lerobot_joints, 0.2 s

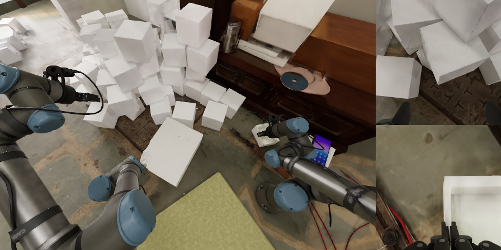R joints -67 -75 -149 -30 89 8, 373 -446 74, 30 8 -95, 26 -97 0, 5. L joints -46 -53 -110 -86 72 40, 371 500 418, 49 0 -87, -1 -100 0, 87. Camera -21 2 923, 47 4 -88, 4 -100 -3
{"right_j1.pos": -66.9, "right_j2.pos": -75.0, "right_j3.pos": -148.9, "right_j4.pos": -29.6, "right_j5.pos": 88.6, "right_j6.pos": 7.7, "right_grip.pos": 5, "left_j1.pos": -46.5, "left_j2.pos": -52.7, "left_j3.pos": -110.2, "left_j4.pos": -85.5, "left_j5.pos": 71.8, "left_j6.pos": 40.1, "left_grip.pos": 100}

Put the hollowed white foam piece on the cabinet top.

{"right_j1.pos": -66.9, "right_j2.pos": -75.0, "right_j3.pos": -148.9, "right_j4.pos": -29.6, "right_j5.pos": 88.6, "right_j6.pos": 7.6, "right_grip.pos": 0, "left_j1.pos": -46.5, "left_j2.pos": -52.7, "left_j3.pos": -110.2, "left_j4.pos": -85.5, "left_j5.pos": 71.8, "left_j6.pos": 40.1, "left_grip.pos": 100}
